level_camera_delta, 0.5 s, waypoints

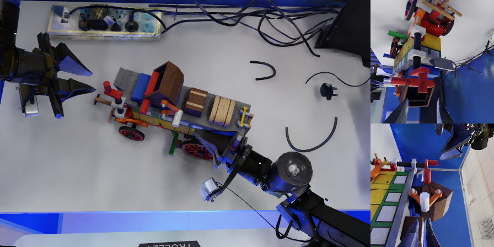R 67 657 249, -85 1 53, -1 -100 1, 8. L -148 611 333, 68 71 19, -28 0 96, 32. Camera 856, 5 92 38, 100 -6 0

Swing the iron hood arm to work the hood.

R471498519500500500501 L500500500500500500499
